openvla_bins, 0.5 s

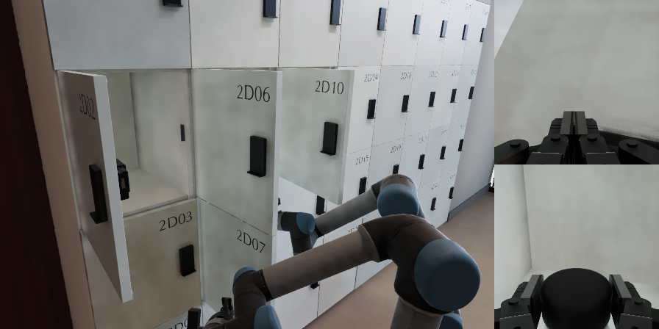R -7 224 1394, -80 3 60, 58 -25 78, 41. L -49 424 941, 12 14 98, 6 -99 13, 1. Camera 888, 0 -95 -30

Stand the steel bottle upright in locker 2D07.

22 133 154 126 166 145 3 128 128 128 128 128 128 0
